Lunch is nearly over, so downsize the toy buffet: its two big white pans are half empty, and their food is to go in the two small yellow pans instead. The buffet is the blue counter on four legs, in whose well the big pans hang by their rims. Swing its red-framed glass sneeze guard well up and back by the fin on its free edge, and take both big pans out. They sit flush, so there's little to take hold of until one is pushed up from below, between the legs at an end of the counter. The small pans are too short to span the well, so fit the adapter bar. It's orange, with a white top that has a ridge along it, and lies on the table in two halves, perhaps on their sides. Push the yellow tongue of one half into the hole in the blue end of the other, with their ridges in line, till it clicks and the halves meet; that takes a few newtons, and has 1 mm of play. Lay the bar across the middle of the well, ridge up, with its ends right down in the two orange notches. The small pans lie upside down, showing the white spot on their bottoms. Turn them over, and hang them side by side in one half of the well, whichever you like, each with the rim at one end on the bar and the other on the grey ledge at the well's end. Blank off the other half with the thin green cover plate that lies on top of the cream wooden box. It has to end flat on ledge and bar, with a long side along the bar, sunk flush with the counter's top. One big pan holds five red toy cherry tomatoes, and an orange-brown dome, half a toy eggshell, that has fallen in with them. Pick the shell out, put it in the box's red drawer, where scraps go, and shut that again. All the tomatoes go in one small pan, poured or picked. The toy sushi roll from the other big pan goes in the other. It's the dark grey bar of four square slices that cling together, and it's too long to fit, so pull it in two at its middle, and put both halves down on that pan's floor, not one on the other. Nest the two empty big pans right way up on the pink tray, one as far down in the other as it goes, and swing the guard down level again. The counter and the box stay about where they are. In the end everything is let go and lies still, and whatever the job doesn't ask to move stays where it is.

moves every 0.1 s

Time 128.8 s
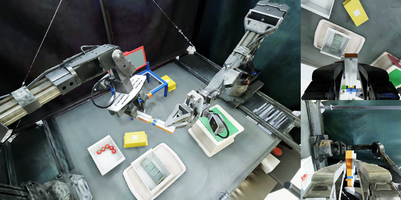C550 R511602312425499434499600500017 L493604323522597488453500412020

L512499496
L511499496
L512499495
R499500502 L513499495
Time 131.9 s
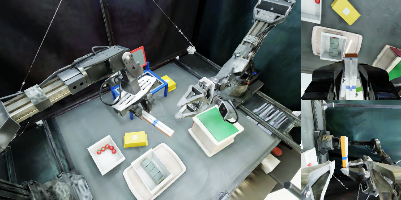C550 R521599326422502437499600504062 L496606325520598491435506425019

R503496543509505498500 L499504513506513500490
R502500544509506497500 L499504514506513500490
R502502544510506497500 L499504514505513500490
R503504543510506496500 L499504514505513501490
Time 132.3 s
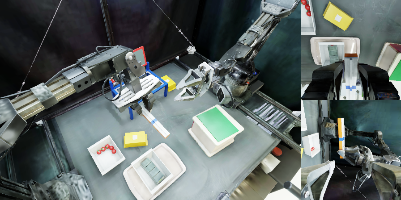C550 R521596341418509443501599514063 L496608329518598493422510438019

R503506543510506496500 L499504513506513501490
R503508543511507496500 L499504513506513500490
R502509543511507496500 L499504513506513500490
R502510542510508494500 L499504513505513501490
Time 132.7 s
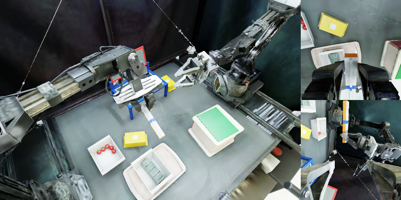C550 R521596357414517452505597525063 L497610332516599496413513453019

R502511543510508494500 L499504513505513501490
R503511543509508494500 L499504513505513501490
R502512543509509494500 L498503514505513501490
R502512543509509493500 L498503514506513501490
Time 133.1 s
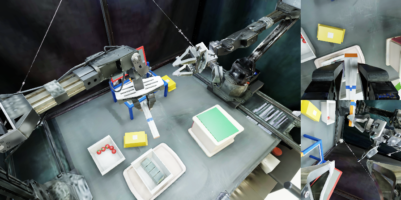C550 R522596372410524464512593534063 L497612336514599498406513470019

R502512542509509492500 L498503513506513501490
R501511543509509492500 L499503513505513501490
R501510542509509492500 L499503514505513501490
R500508542508510491500 L499503514505514501490
